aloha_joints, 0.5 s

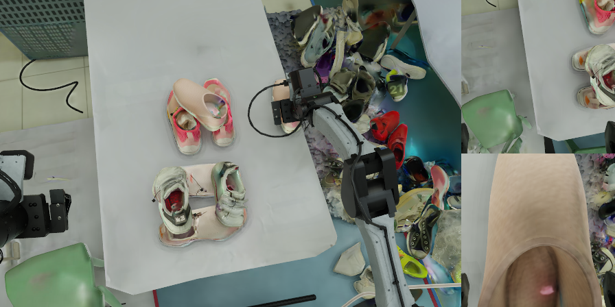R joints 12 158 130 -37 2 5, 603 -192 52, 43 5 -90, 12 -99 0, 97. L joints 13 75 98 -83 6 12, 271 353 425, 50 0 -87, -1 -100 -1, 97. Camera 98 32 1052, 35 -3 -93, -7 -100 0
[0.222, 1.313, 1.703, -1.453, 0.107, 0.212, 0.99, 0.203, 2.757, 2.275, -0.641, 0.035, 0.080, 0.99]

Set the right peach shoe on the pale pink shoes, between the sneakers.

[0.222, 1.313, 1.703, -1.453, 0.107, 0.212, 1.00, 0.204, 2.809, 2.349, -0.649, 0.027, 0.066, 0.99]
